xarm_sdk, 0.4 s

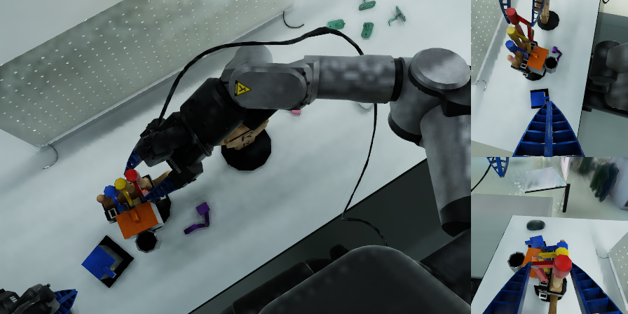R 375 95 259, -7 87 -50, 100 9 2, 53. L 261 274 321, 14 -55 -82, -97 -26 0, 0. Camera 189 9 1055, 17 -10 -98, -53 -85 0
right.set_servo_cartesian([375.2, 94.6, 259.5, 178.3, -60.3, 96.6])
right.set_gripper_position(445)
left.set_servo_cartesian([260.8, 274.0, 321.2, 179.7, -34.9, -74.9])
left.set_gripper_position(0)

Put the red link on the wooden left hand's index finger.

right.set_servo_cartesian([375.0, 95.6, 253.7, 177.1, -60.6, 97.8])
right.set_gripper_position(408)
left.set_servo_cartesian([260.9, 274.2, 321.2, 179.9, -34.9, -74.9])
